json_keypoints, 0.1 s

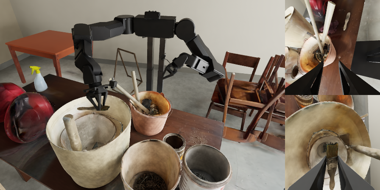R 657 -117 304, 44 32 -84, 90 -14 42, 29. L 237 106 260, 37 -63 -68, -91 -10 -40, 40. Camera 1219 214 798, -80 -20 -56, -24 97 0
{"right": {"points": [603.9, -155.0, 405.3, 634.7, -113.6, 294.3, 678.3, -120.5, 314.5]}, "left": {"points": [192.6, 181.8, 342.0, 209.6, 103.0, 248.2, 264.4, 109.1, 272.3]}}

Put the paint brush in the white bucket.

{"right": {"points": [625.7, -161.9, 338.1, 664.8, -119.9, 232.3, 683.4, -124.0, 239.4]}, "left": {"points": [192.6, 181.9, 342.0, 209.7, 103.0, 248.3, 264.2, 109.1, 272.2]}}
